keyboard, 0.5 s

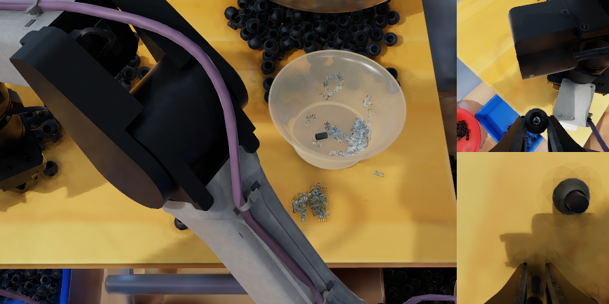R -230 742 397, 1 100 0, -45 1 89, 13. L -359 557 387, 60 62 51, 65 -1 -76, 16. Camera 755, 0 87 50, 100 0 0

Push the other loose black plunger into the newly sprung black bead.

R> r26 x13 L> x16
